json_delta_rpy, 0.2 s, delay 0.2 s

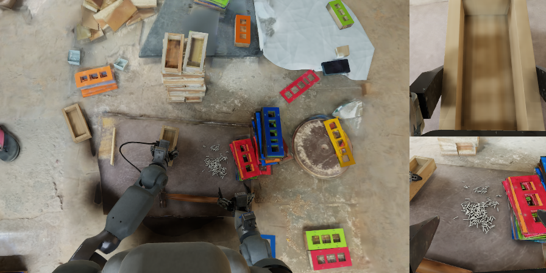R 302 -214 198, 81 13 -57, 17 -99 1, 101. L 513 55 45, 65 -12 -75, -19 -98 0, 81. Camera 126 -3 1387, 30 -8 -95, -2 -100 8

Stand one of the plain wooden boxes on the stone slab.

{"left": {"position": {"x": 0.4, "y": -0.4, "z": -9.4}, "rotation": {"roll": 0.0, "pitch": 0.1, "yaw": 0.0}, "grip": 0.46}}
